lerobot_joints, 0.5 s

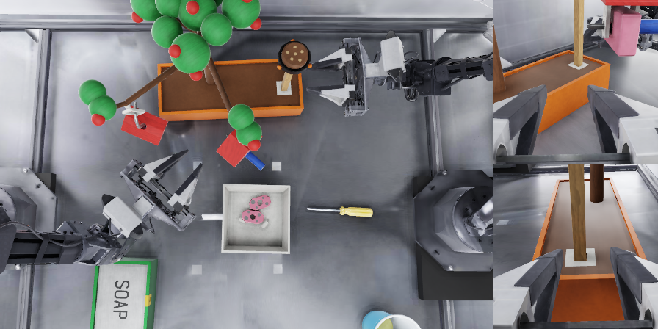R joints -70 35 38 -74 -84 16, 281 -150 87, -6 100 -1, 100 6 0, 36. L joints -13 22 53 -60 -85 13, 102 84 138, 73 -68 2, -68 -73 1, 31. Camera -6 -5 883, 14 -2 -99, 0 -100 2
{"right_j1.pos": -70.2, "right_j2.pos": 34.6, "right_j3.pos": 37.7, "right_j4.pos": -73.8, "right_j5.pos": -84.0, "right_j6.pos": 16.1, "right_grip.pos": 63, "left_j1.pos": -12.9, "left_j2.pos": 21.6, "left_j3.pos": 53.4, "left_j4.pos": -59.7, "left_j5.pos": -84.5, "left_j6.pos": 12.7, "left_grip.pos": 55}

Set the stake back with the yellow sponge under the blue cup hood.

{"right_j1.pos": -64.5, "right_j2.pos": 35.7, "right_j3.pos": 36.1, "right_j4.pos": -68.9, "right_j5.pos": -82.6, "right_j6.pos": 16.9, "right_grip.pos": 64, "left_j1.pos": -12.9, "left_j2.pos": 21.6, "left_j3.pos": 53.5, "left_j4.pos": -59.7, "left_j5.pos": -84.6, "left_j6.pos": 12.7, "left_grip.pos": 57}
